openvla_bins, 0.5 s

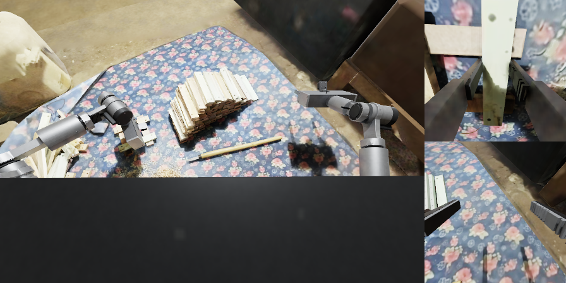R 392 -202 823, 0 -40 92, 100 0 0, 92. L -310 -7 890, 1 38 93, 43 83 -35, 30. Base. Camera 842, 0 -40 -92

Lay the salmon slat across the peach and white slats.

128 128 128 128 128 128 255 128 129 128 127 128 128 122 128 128 128
